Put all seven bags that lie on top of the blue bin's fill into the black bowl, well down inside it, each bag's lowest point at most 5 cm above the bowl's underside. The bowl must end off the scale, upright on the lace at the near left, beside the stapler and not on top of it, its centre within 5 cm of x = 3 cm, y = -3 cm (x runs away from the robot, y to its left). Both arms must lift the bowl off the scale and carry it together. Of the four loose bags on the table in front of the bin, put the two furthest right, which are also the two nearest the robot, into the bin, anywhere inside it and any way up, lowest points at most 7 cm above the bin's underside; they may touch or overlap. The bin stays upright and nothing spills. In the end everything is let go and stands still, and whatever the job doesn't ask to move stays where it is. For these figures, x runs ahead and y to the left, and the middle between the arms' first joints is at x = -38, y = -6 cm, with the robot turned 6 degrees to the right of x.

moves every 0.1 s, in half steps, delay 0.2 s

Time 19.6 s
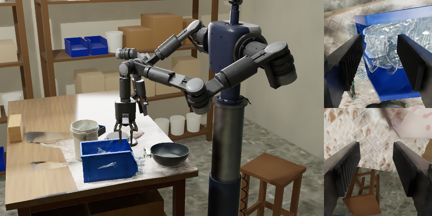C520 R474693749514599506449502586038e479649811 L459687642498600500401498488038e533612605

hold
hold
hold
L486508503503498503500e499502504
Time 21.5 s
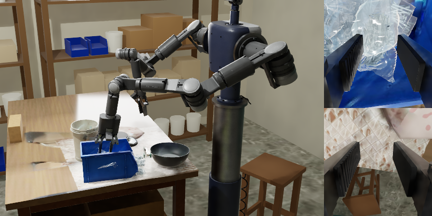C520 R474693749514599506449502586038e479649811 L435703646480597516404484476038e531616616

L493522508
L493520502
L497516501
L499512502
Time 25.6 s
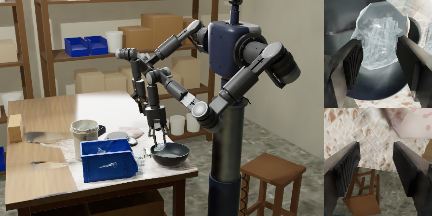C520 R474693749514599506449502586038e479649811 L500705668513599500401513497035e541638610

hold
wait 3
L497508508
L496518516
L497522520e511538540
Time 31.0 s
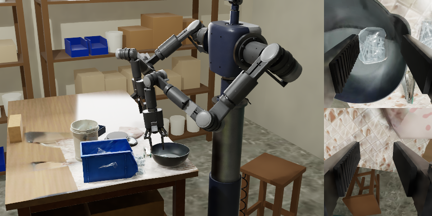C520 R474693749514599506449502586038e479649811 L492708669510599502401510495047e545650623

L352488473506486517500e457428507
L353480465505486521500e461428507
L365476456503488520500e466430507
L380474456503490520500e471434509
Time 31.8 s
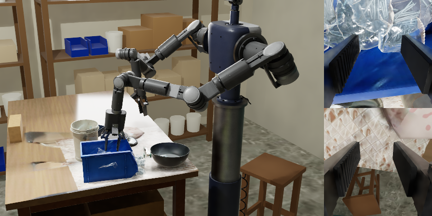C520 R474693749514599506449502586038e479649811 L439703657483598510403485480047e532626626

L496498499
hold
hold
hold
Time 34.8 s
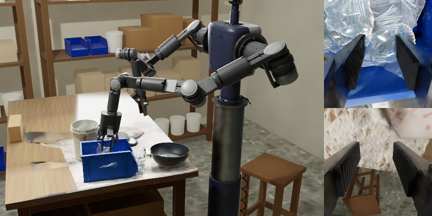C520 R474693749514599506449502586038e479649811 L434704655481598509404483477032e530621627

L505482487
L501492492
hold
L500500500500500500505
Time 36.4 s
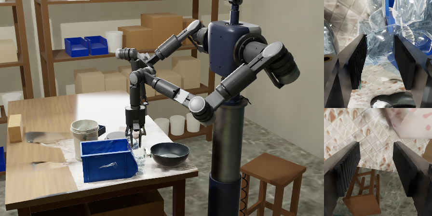C520 R474693749514599506449502586038e479649811 L473702664500600508401501486029e538635613

L629506497492514486500e530536477
L609502493493512489500e526530482
L583502494495510492500e520522486
L549502495497506497500e512514492
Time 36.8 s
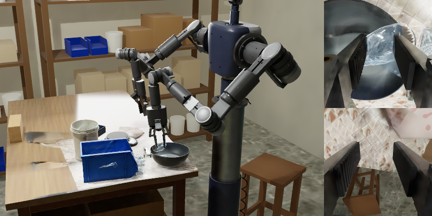C520 R474693749514599506449502586038e479649811 L501703665511599502401511495029e544643608

L518502498e505506498
L504500500
hold
hold
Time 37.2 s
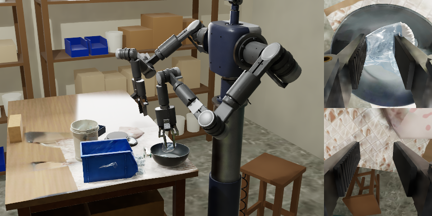C520 R474693749514599506449502586038e479649811 L510704664513599499401513498029e547646606

hold
L499512504
L499524508
L500528511e515540535
L498528510e520548544
L503528520
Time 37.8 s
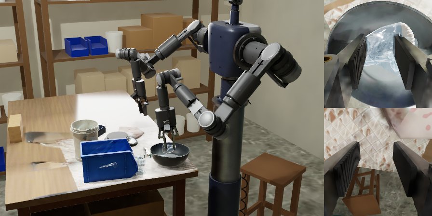C520 R474693749514599506449502586038e479649811 L509706664513599499401513498029e548647607

L503526516
L500526511e518534539
L501528509e521542546
L505530521
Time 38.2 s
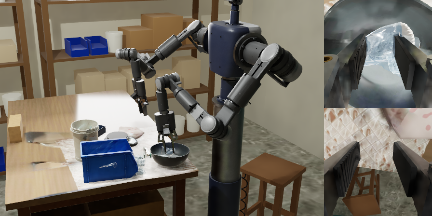C520 R474693749514599506449502586038e479649811 L509712666513599499401513498029e551654613

L503526516
L502526507e516522527
L501528503e519526528
L504530506
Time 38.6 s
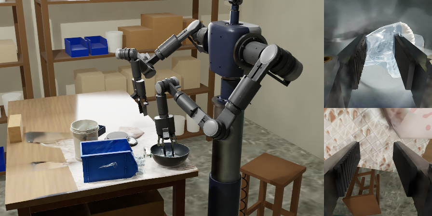C520 R474693749514599506449502586038e479649811 L508717668513599499401513498029e554660618

L503524503
L502516501
L500512500e509512516
L500506500499500497514e506510517
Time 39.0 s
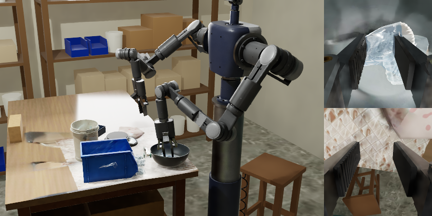C520 R474693749514599506449502586038e479649811 L508722669513599500401513498029e557663621

L505502504501500498514
L501500503500500500511
hold
hold
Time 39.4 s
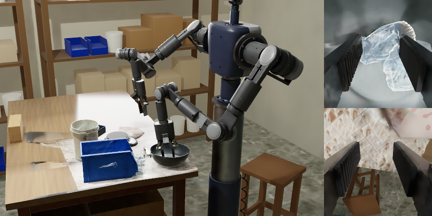C520 R474693749514599506449502586038e479649811 L508723669513599499401513498041e558665623

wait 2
L500488500
L500476500
L497470501
L497470501
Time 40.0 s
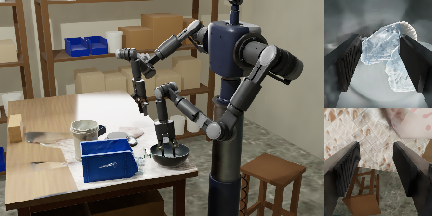C520 R474693749514599506449502586038e479649811 L509723668514599498401514498041e557665623

L497474501
L497474501
L497472501
L497470501
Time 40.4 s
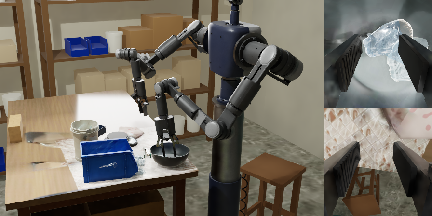C520 R474693749514599506449502586038e479649811 L509717668514599498401514498041e556663624

L497470501
L497470501
L498470499
L499470502
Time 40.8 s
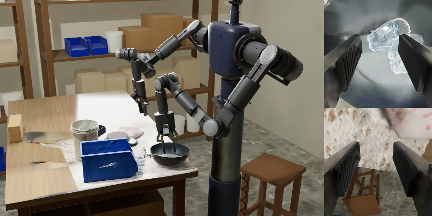C520 R474693749514599506449502586038e479649811 L509711668514599498401514498041e554661625

L499478502
L497490501
hold
hold
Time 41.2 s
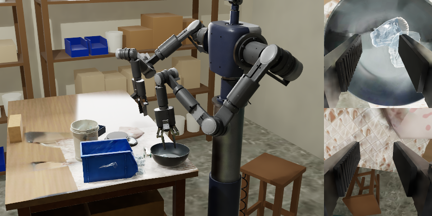C520 R474693749514599506449502586038e479649811 L509706668514599499401514498041e552660625

hold
L492502499e499498497
L466504500503498503500e489486496
L433504497504494506500e477472492
L404504488504490508500e465456491
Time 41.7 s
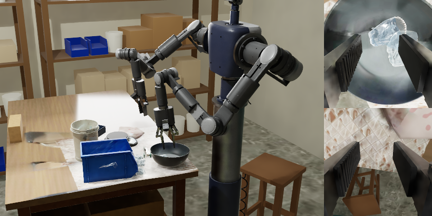C520 R474693749514599506449502586038e479649811 L507706669513599499401513498041e551659625

L380504479505488510500e459444491
L364500469506488513500e455436490
L358492458505486515500e454428492
L357486449505484517500e456424492
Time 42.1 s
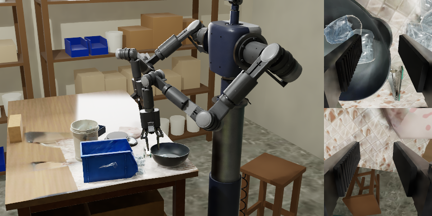C520 R474693749514599506449502586038e479649811 L486708666507600505401507492041e545650623

L364482441503484516500e460426494
L380478439503486516500e465430498
L400476446503490514500e474440497
L427480454500492511500e482454498
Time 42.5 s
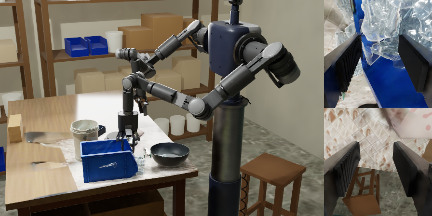C520 R474693749514599506449502586038e479649811 L457706656494599508402496482041e537636622

L457486471500494506500e490472498
L484494490e496490499
L497498497
hold
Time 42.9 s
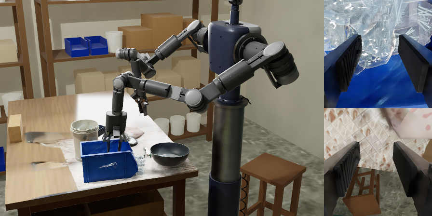C520 R474693749514599506449502586038e479649811 L444703648487599509403489477041e533628621

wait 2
L502510505500502500495
L507520511499502502495
L505518508499502502495
L505524504e501498492
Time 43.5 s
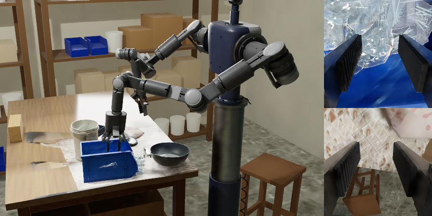C520 R474693749514599506449502586038e479649811 L444703649487599509403489477039e533628621

L500528500e496492492
L498530493
L497528497
L499520497
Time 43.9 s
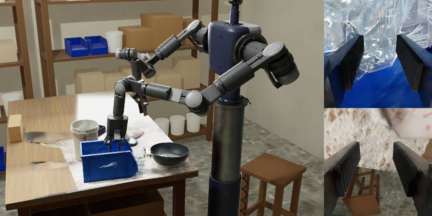C520 R474693749514599506449502586038e479649811 L444708651486599510403488478036e534630620

L500512500
L500506500501500498495
L502502501501500498495e497490497
L500500500500500500490
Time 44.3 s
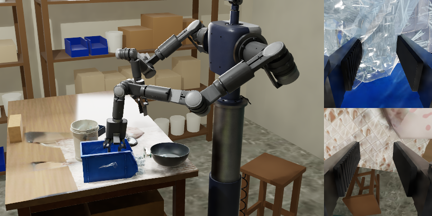C520 R474693749514599506449502586038e479649811 L444711650486599509403488478036e534630621

L501502496498500499490
L501502498500500500490
L502502501500500500490
L502502501500500500490
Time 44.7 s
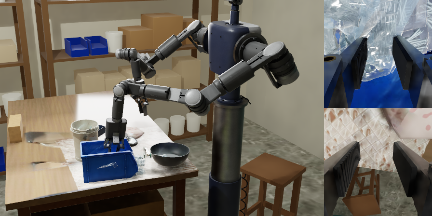C520 R474693749514599506449502586038e479649811 L443711650486599509403488479026e533628621

L502502501500500500495
L502502501500500500495
L501492498500500500495
L503484499500500500505
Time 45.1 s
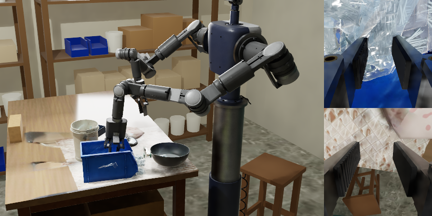C520 R474693749514599506449502586038e479649811 L443711650486599509403488479025e534629621

L503478497
L502474494
L501474496
L499472497
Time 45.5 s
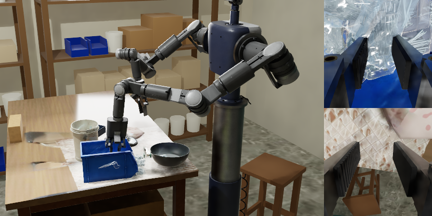C520 R474693749514599506449502586038e479649811 L445709650487599509403489479025e534629619

L501470498
L501468496
L500470496
L500470496
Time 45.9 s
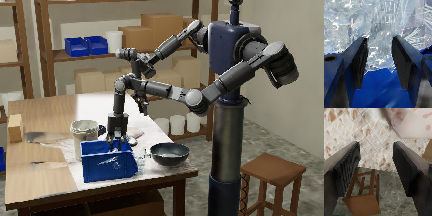C520 R474693749514599506449502586038e479649811 L446704649487599509403489479025e534627618

L499480497
L498492499
hold
hold
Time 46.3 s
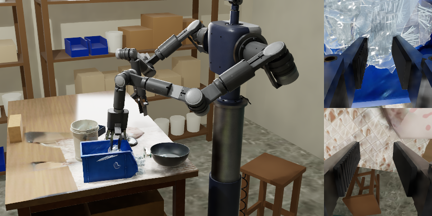C520 R474693749514599506449502586038e479649811 L446700649487599509403489479025e534626616

hold
L506500507e500502500
L528504523500502496500e504512501
L558510545499504491500e509524503
L588516567499508487500e516540504
L615520576497512484500e519550505
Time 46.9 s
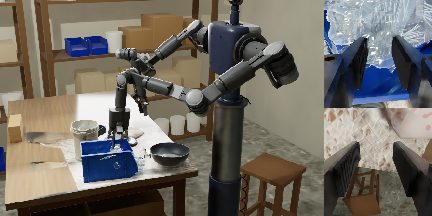C520 R474693749514599506449502586038e479649811 L450699652489599509403491479025e534628616

L637520580495512483500e526556503
L653518576495514483500e531560503
L661514566495516485500e533562504
L660510553495516485500e534558506
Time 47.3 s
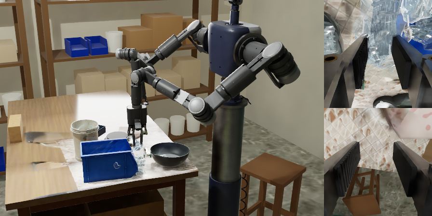C520 R474693749514599506449502586038e479649811 L475702667501600506401502485025e538637617

L647506539494514487500e531552507
L624502527495512492500e528542506
L594500518498512495500e522532504
L557500508500508496500e514520503
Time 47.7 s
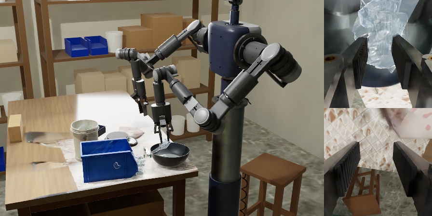C520 R474693749514599506449502586038e479649811 L507704677511599501401511494025e544648618

L522500504e506508502
L504500501
hold
hold
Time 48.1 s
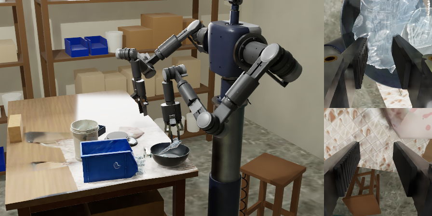C520 R474693749514599506449502586038e479649811 L517704678514599499401514498025e547652619

hold
L500512500
L500524500
L503530499e527540525
L503530499e532548533
L507526509
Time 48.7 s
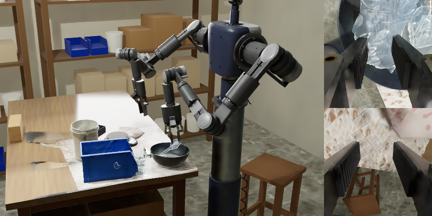C520 R474693749514599506449502586038e479649811 L516706678513599499401513499025e548654619

L504524506
L502526501e526532527
L503530499e532540533
L507532509
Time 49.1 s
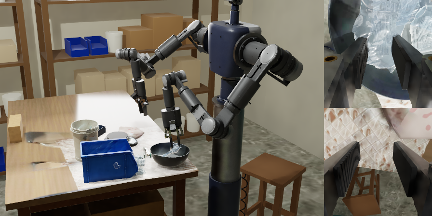C520 R474693749514599506449502586038e479649811 L516712678513599499401513499025e553660623

L504526506
L502524501e524524526
L502526501e529528530
L507530509
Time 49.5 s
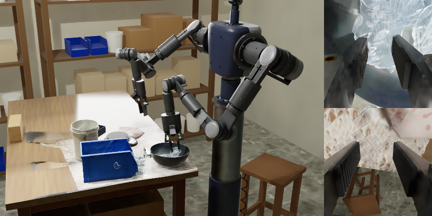C520 R474693749514599506449502586038e479649811 L516717678513599499401513499025e557665627

L503524503
L500516500
L500510500e515514518
L503506499500500500514e515512518
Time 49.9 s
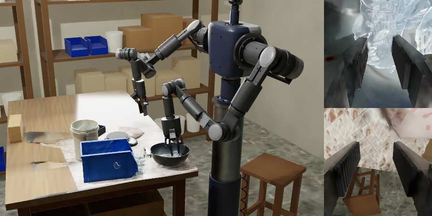C520 R474693749514599506449502586038e479649811 L517722679514599500401514498025e561669630

L504502506502498501514
L501500503500500500511
hold
hold
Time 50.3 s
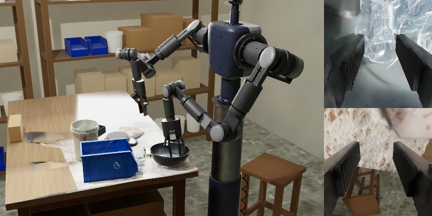C520 R474693749514599506449502586038e479649811 L517724678514599499401514498037e563670632

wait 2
L500488500
L500476500
L497472501
L497470501
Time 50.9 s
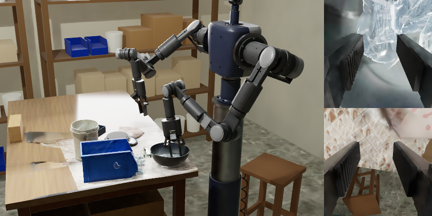C520 R474693749514599506449502586038e479649811 L517723678514599499401514498037e562670632

L497474501
L497474501500500500537
L500472500500500500537
L499470502502500501527e495496513
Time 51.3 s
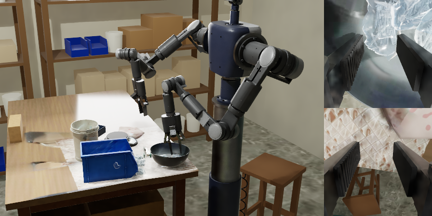C520 R474693749514599506449502586038e479649811 L517717678514599499401514498042e561669634

L499470502502500501508
L499470504
L497472501
L497470501
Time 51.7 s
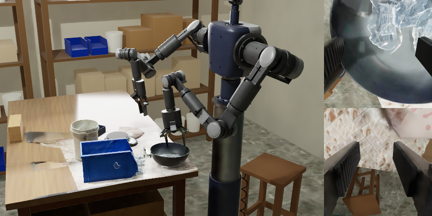C520 R474693749514599506449502586038e479649811 L518711678514599499401514498074e559668635

L499478502
L499490504
hold
hold
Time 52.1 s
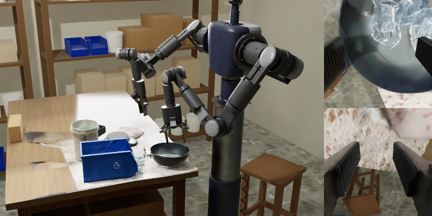C520 R474693749514599506449502586038e479649811 L517706678514599499401514498074e557666637

hold
L491502497e496496499
L469506493497498503500e485486494
L438510483494496504500e471472487
L409512471494496504500e458458480
L386512456493494506500e450446475
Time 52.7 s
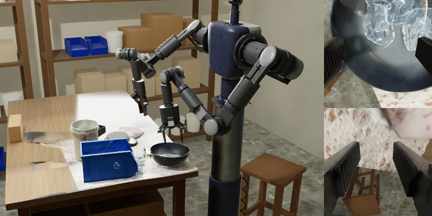C520 R474693749514599506449502586038e479649811 L513707678513599499401513497074e555664636

L372508442492492510500e446436472
L367502427491492512500e446430472
L367496415491490512500e450426473
L374490409491490512500e453424476
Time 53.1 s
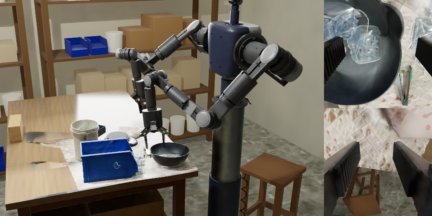C520 R474693749514599506449502586038e479649811 L489710669507600495400507493074e546653632

L386484409493490512500e461428479
L407480417494492511500e468438482
L433482433495494507500e476450489
L460486458496496505500e485468494
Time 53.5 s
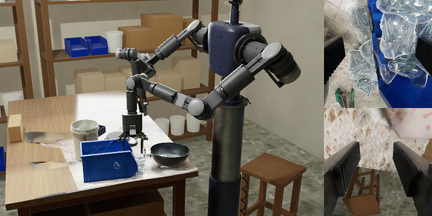C520 R474693749514599506449502586038e479649811 L464708652499600491401498487074e537639627

L485492484e494488498
L497498497
hold
hold
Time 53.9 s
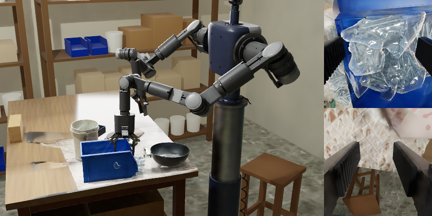C520 R474693749514599506449502586038e479649811 L457706645496599489401495485074e535633625

hold
L502508490500498500500
L504516482500496500500
L508522479500494500500
L505514487e503500480
L502518494e499494485
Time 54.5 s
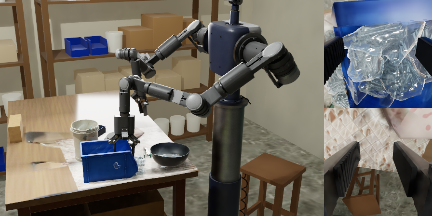C520 R474693749514599506449502586038e479649811 L457708642496599488402495483074e535634624

L498524493
L499528497
L500528500
L502520501
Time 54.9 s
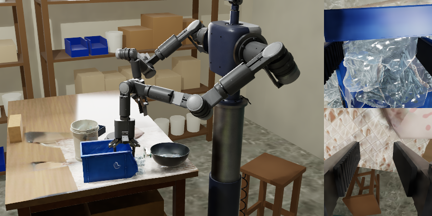C520 R474693749514599506449502586038e479649811 L457712641496599489402494482074e536634622

L502514501
L502506501500500500495
L502502501500500500495
L500502500500500500495
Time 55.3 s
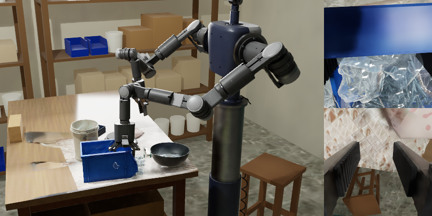C520 R474693749514599506449502586038e479649811 L457716641496599489402494482074e536635623

L500502500500500500490
L502502501501500498495
L502500501500500500490
L500500500500500500490
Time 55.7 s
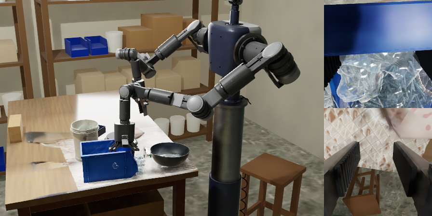C520 R474693749514599506449502586038e479649811 L456715641496599489402494482069e536635623

L502504501500500500490
L502502501500500500490
L502502501500500500505
hold
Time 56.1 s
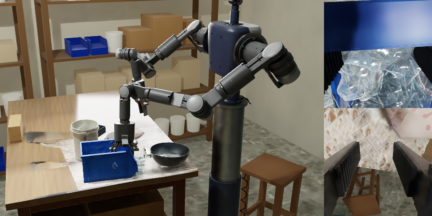C520 R474693749514599506449502586038e479649811 L456715641496599488402493482066e536635623

L501494503
L501486503
L501478503
L499472502
